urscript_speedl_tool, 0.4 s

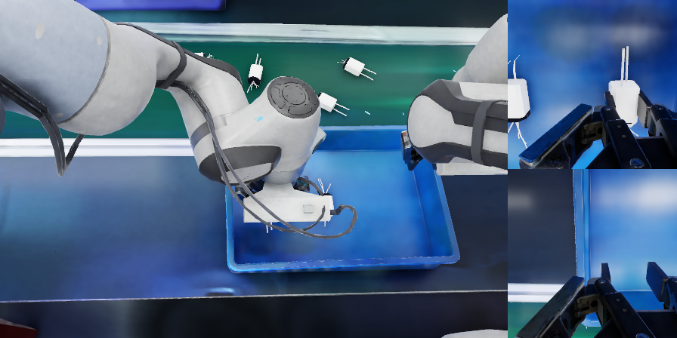R 347 717 382, 0 100 0, -100 0 -5, 43. L 72 820 339, -1 100 -2, -100 -1 -6, 27. Camera 857, 5 89 45, 100 -5 0

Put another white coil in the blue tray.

speedl(in_tool([0.000, 0.000, 0.000, 0.00, 0.00, 0.00]), a=5) # right
rq_move(132) # right
speedl(in_tool([0.000, 0.001, -0.003, 0.00, 0.00, 0.00]), a=5) # left
rq_move(255) # left
